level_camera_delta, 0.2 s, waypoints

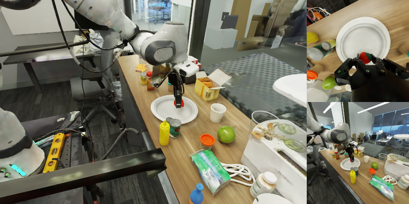R 113 460 625, 11 99 0, 5 -1 100, 43. Camera 505, 0 59 81, 100 0 0

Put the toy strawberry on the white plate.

R490507496498505497460
